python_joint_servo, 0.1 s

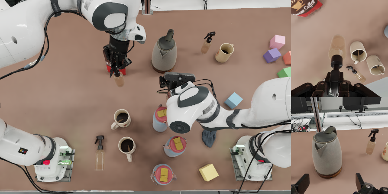R joints 30 -6 40 -143 -75 124 131, 331 -124 244, 85 -8 -52, -9 -100 0, 86. L joints -21 8 -31 -98 2 83 -14, 311 153 345, -27 27 -92, -63 -77 -4, 15. Camera -89 8 1036, 36 2 -93, -1 -100 -2
right.servo_j([0.523, -0.111, 0.702, -2.488, -1.308, 2.159, 2.279])
right.gripper.move(0.086)
left.servo_j([-0.373, 0.137, -0.539, -1.704, 0.028, 1.443, -0.245])
left.gripper.move(0.015)

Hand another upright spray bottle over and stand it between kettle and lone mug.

right.servo_j([0.555, -0.121, 0.723, -2.424, -1.252, 2.182, 2.176])
left.servo_j([-0.378, 0.215, -0.535, -1.543, -0.026, 1.350, -0.372])
left.gripper.move(0.000)
